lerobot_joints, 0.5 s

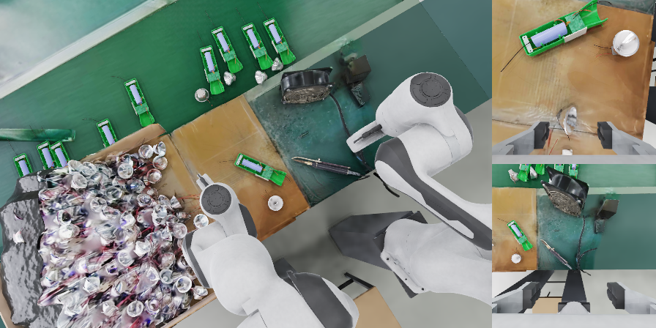R joints -1 -38 -1 -159 0 120 45, 325 -205 296, -3 0 -100, -1 -100 0, 78. L joints 26 9 -19 -158 13 167 120, 380 222 72, 0 -1 -100, -99 -16 0, 57. Camera 295 186 1248, 13 -7 -99, -51 -86 -1
{"right_j1.pos": -0.7, "right_j2.pos": -37.6, "right_j3.pos": -0.5, "right_j4.pos": -159.2, "right_j5.pos": 0.1, "right_j6.pos": 120.1, "right_j7.pos": 44.6, "right_grip.pos": 100, "left_j1.pos": 26.0, "left_j2.pos": 9.4, "left_j3.pos": -19.3, "left_j4.pos": -158.5, "left_j5.pos": 12.9, "left_j6.pos": 166.9, "left_j7.pos": 120.3, "left_grip.pos": 73}

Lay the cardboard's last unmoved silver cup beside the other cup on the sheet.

{"right_j1.pos": -0.7, "right_j2.pos": -37.6, "right_j3.pos": -0.5, "right_j4.pos": -159.2, "right_j5.pos": 0.1, "right_j6.pos": 120.1, "right_j7.pos": 44.6, "right_grip.pos": 100, "left_j1.pos": 25.9, "left_j2.pos": 10.7, "left_j3.pos": -18.2, "left_j4.pos": -157.3, "left_j5.pos": 14.2, "left_j6.pos": 167.0, "left_j7.pos": 120.1, "left_grip.pos": 72}
